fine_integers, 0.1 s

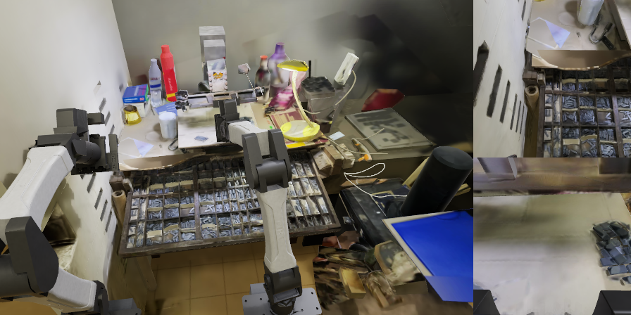R 586 -140 141, 87 6 -50, 7 -100 -1, 32. L 339 234 226, 74 1 -67, 2 -100 1, 73. Camera -321 -75 776, 77 -9 -63, -12 -99 0
58596,-13974,14123,-26805,-876,-15559,3174,33945,23396,22632,28676,398,12721,7324

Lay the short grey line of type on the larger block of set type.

58203,-14483,12875,-26989,-1062,-15235,3126,33940,23397,22621,28679,396,12715,7324
